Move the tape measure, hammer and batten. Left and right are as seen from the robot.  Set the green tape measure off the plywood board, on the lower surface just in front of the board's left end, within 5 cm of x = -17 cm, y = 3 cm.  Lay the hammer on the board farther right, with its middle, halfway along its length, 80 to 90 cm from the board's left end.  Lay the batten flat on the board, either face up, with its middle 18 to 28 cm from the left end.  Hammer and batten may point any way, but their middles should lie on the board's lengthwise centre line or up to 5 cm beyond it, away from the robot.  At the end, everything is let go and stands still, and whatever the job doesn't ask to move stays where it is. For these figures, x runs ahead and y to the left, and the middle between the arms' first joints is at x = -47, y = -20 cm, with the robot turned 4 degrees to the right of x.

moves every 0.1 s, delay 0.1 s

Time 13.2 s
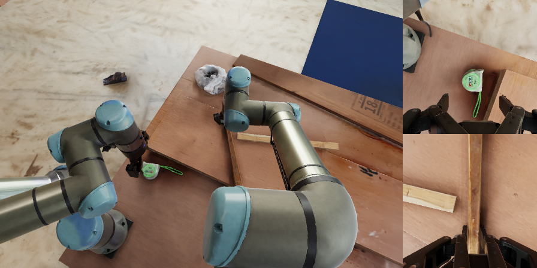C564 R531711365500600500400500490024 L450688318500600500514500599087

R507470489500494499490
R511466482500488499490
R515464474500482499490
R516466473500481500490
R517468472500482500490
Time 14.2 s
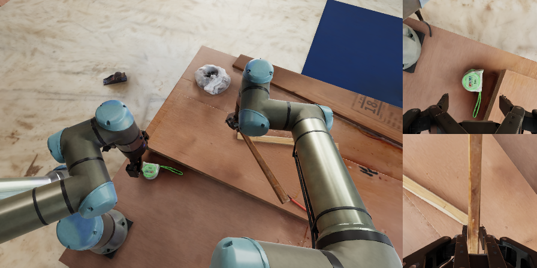C564 R540688351501600500409500459024 L450688318500600500514500599087

hold
R503502499500499500490
R513504498500498500490
R529507497500495500490
R544509495500494500490
R557511491500491500490
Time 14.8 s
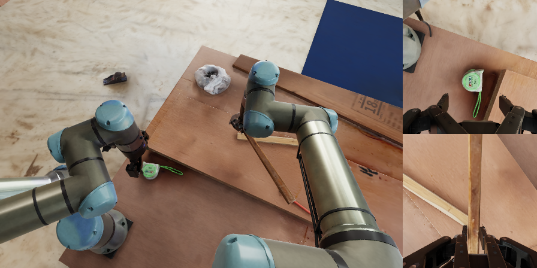C564 R546690350501600500410500456024 L450688318500600500514500599087

R566513486500490500490
R574515481500488500490
R578516476500488500490
R581517470500487500490
R582517464500487501490
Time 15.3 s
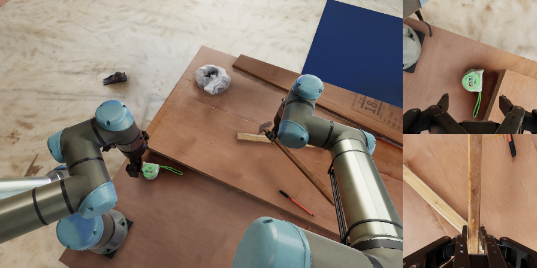C564 R578697342500600499419500441024 L450688318500600500514500599087

R579517460500486501490
R574517457501486500490
R568516454501487500490
R562515454501488500490
R554513456500489500490
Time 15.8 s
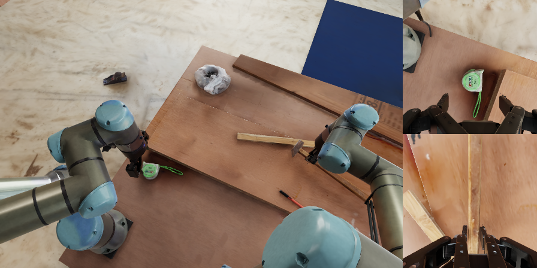C564 R612705323500600500433500426024 L450688318500600500514500599087

R545512460500490499490
R535509465500492499490
R525506473500494500490
R515503483500496500490
R507501493
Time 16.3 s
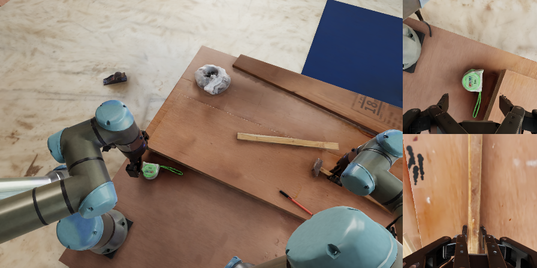C564 R629710307500600500443500417024 L450688318500600500514500599087

R502500498
hold
hold
hold
hold
R500500500
R500501500
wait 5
R500502500
R500502500
R500503500
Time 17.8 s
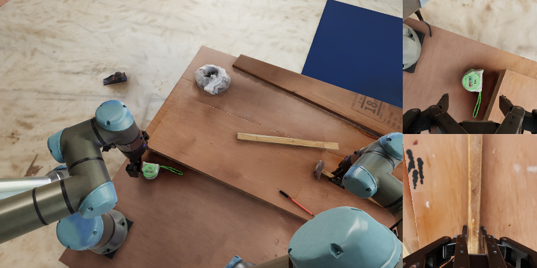C564 R630710306500600500444500417024 L450688318500600500514500599087

R500503500
R500503500
R500503500
hold
hold
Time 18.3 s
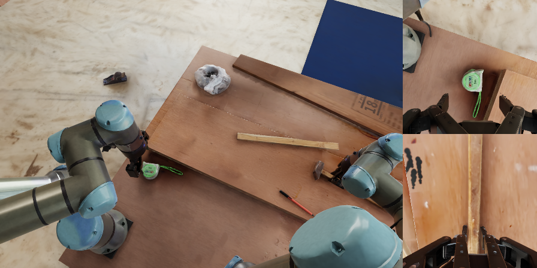C564 R630711306500600500444500417024 L450688318500600500514500599087

R500500500
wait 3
R500500500500500500536
R500500500500500500536
R500500500500500500536
R500499500500500500528
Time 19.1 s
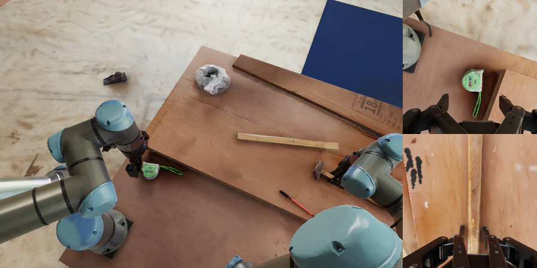C564 R630711306500600500444500417039 L450688318500600500514500599087

R499488501500500500516
R497477503
R491464511500496500500
R485460518501492500500
R480458525501487500500
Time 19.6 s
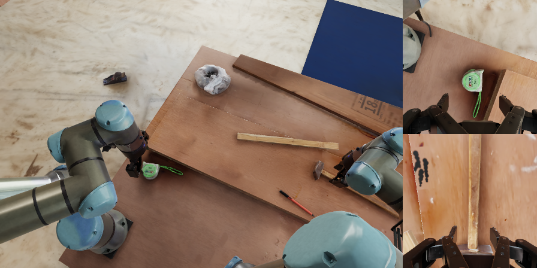C564 R628703308500600499446499416060 L450688318500600500514500599087

R478459527501486500500
R478462527500487500500
R478464525500489500500
R487478515501493499500
R494489507501497499500
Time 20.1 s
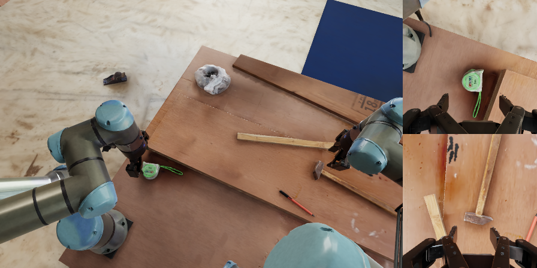C564 R618687319499600499463499407060 L450688318500600500514500599087

hold
hold
hold
hold
R492504517500496500500
R471516554500487500500
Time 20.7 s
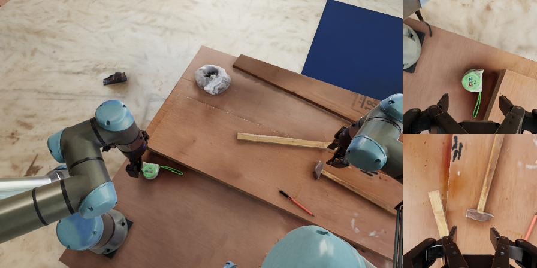C564 R617686321500600500465500406060 L450688318500600500514500599087

R447530587500478500500
R445531581500479500500
R467519543500489500500
R491507511
hold
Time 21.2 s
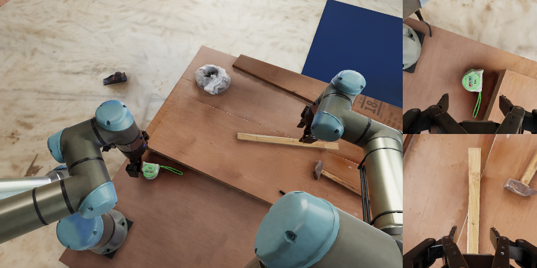C564 R601695347500600500487500401060 L450688318500600500514500599087

hold
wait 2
R492519501
R478551503
R470564502
R480542500
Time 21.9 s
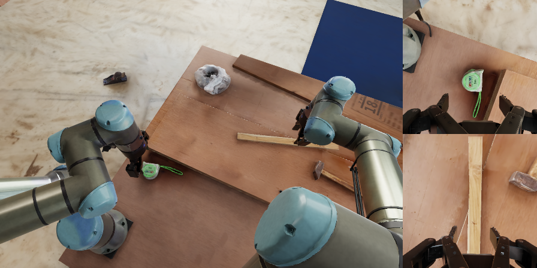C564 R597705347500600500487500401060 L450688318500600500514500599087

R493513499
hold
hold
hold
R500500500500500500460
R500500500500500500460
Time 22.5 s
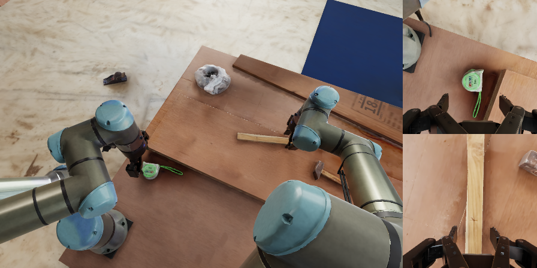C564 R593712347500600500487500401060 L450688318500600500514500599087

R500500500500500500460
R500499500500500500460
R500499500500500500471
R500499500500500500472
R498491501500500500472
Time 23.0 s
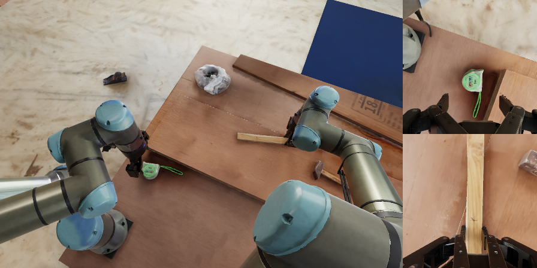C564 R593712347500600500487500401029 L450688318500600500514500599087

R497482501
R488471503500501500490
R480466504
R470463506500503500490
R467462506500503500490
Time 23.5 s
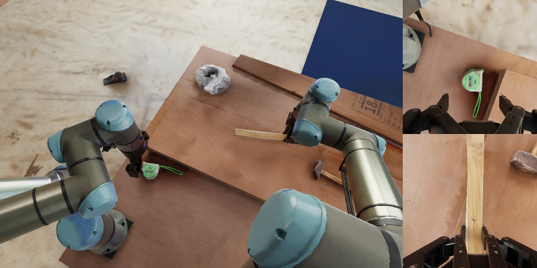C564 R588702348500600500486500401029 L450688318500600500514500599087

R467464506500504500490
R469467506
R481479504
R492490502
hold
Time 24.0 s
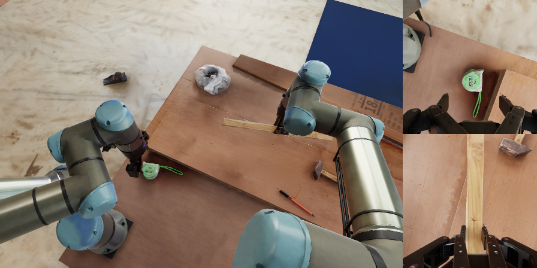C564 R576690350500600499482499402029 L450688318500600500514500599087

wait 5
R487504505
R454516516500502500490
R409532527500503500490
R373546528500504500490
R360550520500504500490
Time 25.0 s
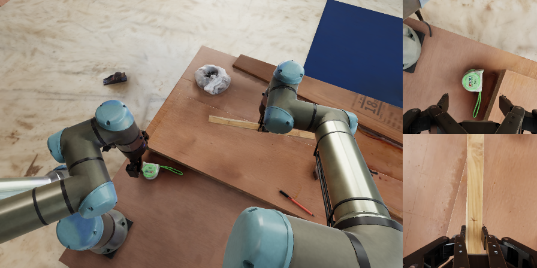C564 R556696356500600500480500402029 L450688318500600500514500599087

R371546508500504500490
R410532500
R457516498
R489505500
hold
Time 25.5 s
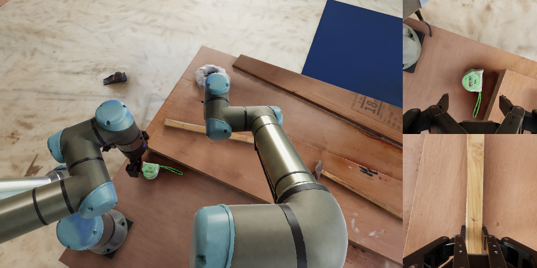C564 R514710359500600500476500403029 L450688318500600500514500599087

hold
R500502499
R500502499
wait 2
R500502500
R500502500
R500503500
R500502500
R500503500
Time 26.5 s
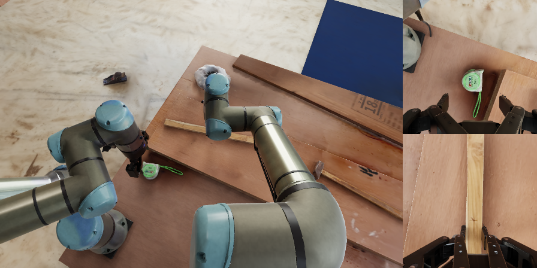C564 R514711359500600500476500403029 L450688318500600500514500599087

R500502500
R500503500
R500502500
R500502500
hold
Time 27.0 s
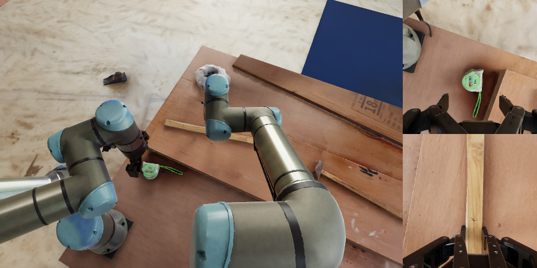C564 R514712359500600500476500403029 L450688318500600500514500599087

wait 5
R500499500
R500498499
R500498499
R500498499500500500540
R500498500500500500540
R500498500500500500540
R500498500500500500540
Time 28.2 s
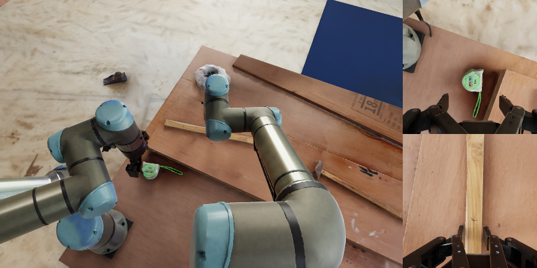C564 R514712359500600500476500403043 L450688318500600500514500599087

R500484501500500500539
R500471501500500500526
R500454501501500500514
R500447500
R500444501
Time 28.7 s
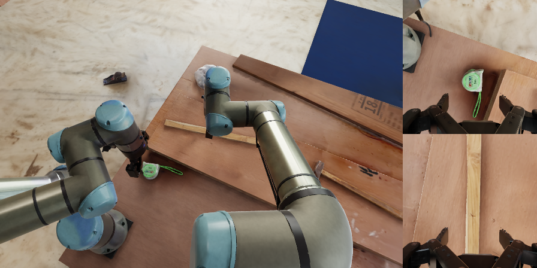C564 R514701359500600500476500403088 L450688318500600500514500599087

R500446501
R500467501
R500485500
hold
hold
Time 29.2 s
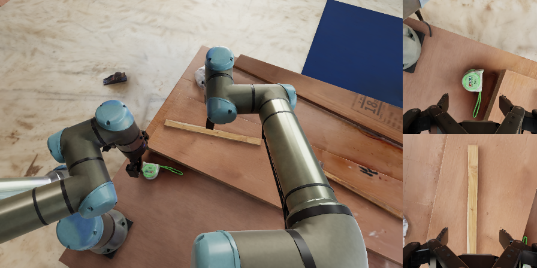C564 R514685359500600500476500403088 L450688318500600500514500599087

hold
hold
hold
hold
hold
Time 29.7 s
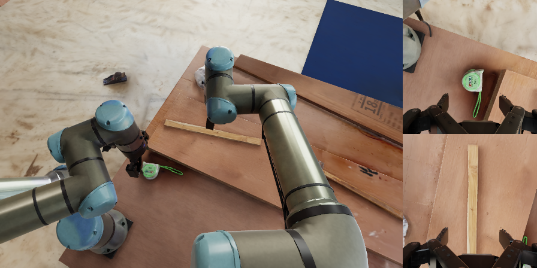C564 R514685359500600500476500403088 L450688318500600500514500599087

hold
hold
hold
hold
hold
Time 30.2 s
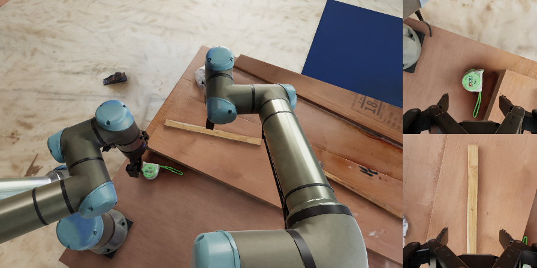C564 R514685359500600500476500403088 L450688318500600500514500599087

done
